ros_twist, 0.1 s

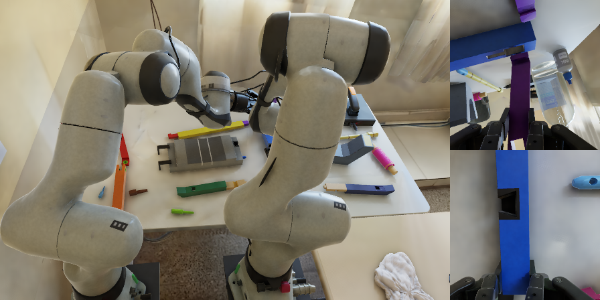R 409 -357 13, 0 0 -100, 8 -100 0, 31. L 611 -339 120, 17 -92 -36, 96 8 25, 26. Camera -317 -1 922, 66 -13 -74, -12 -99 7

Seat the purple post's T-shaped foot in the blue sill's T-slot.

right_twist: {linear: {x: 0.000, y: 0.000, z: 0.000}, angular: {x: 0.00, y: 0.00, z: 0.00}}
right_gripper: {position: 0.000}
left_twist: {linear: {x: 0.000, y: 0.000, z: 0.000}, angular: {x: 0.00, y: 0.00, z: 0.00}}
left_gripper: {position: 0.000}
